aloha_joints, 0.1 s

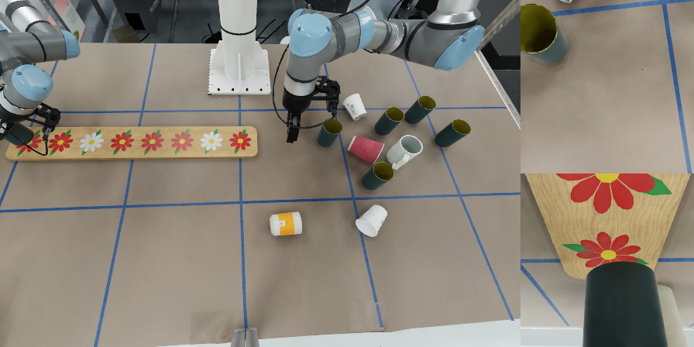R joints 44 -104 116 -109 85 -43, 357 -762 137, 0 -80 -60, 100 -1 1, 68. L joints -37 -129 -110 -72 -111 -145, 438 148 199, 6 2 -100, 99 -15 6, 88. Camera 856 3 810, -41 7 -91, 6 100 5
[-0.640, -2.256, -1.922, -1.249, -1.938, -2.533, 1.00, 0.765, -1.817, 2.031, -1.902, 1.485, -0.742, 0.78]

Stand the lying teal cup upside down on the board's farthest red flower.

[-0.640, -2.256, -1.922, -1.249, -1.938, -2.533, 1.00, 0.755, -1.857, 2.025, -1.881, 1.459, -0.737, 0.31]
